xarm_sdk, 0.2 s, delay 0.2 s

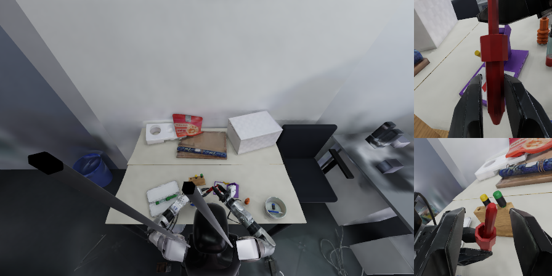R 309 -33 150, 75 66 2, 57 -63 -53, 36. L 307 6 103, 42 -90 -13, -90 -39 -21, 14. Camera -77 16 1019, 66 0 -75, 1 -100 0
right.set_servo_cartesian([309.2, -32.7, 149.7, -88.1, -58.3, -50.5])
right.set_gripper_position(373)
left.set_servo_cartesian([307.4, 5.9, 103.2, -122.8, -75.6, -122.9])
left.set_gripper_position(145)

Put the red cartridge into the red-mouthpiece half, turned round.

right.set_servo_cartesian([309.3, -32.0, 146.9, -89.2, -58.7, -49.7])
right.set_gripper_position(371)
left.set_servo_cartesian([307.5, 5.9, 103.3, -123.0, -75.5, -122.7])
left.set_gripper_position(0)
